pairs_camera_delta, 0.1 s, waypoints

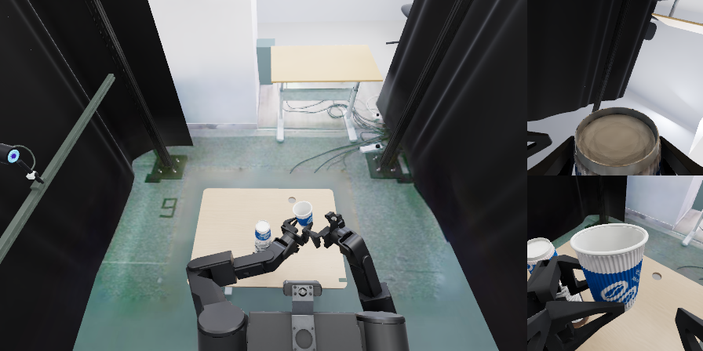R 211 191 1081, -55 -29 78, 78 -50 37, 99. L 170 191 1153, 65 -61 45, -72 -31 62, 62. Camera 1416, -2 -62 -78

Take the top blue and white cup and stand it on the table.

R: position x=-2 y=-5 z=+5 rotation rx=-0.1 ry=+0.6 rz=+0.0 | L: position x=+7 y=+6 z=+8 rotation rx=+4.7 ry=-4.6 rz=+3.9 grip=-2
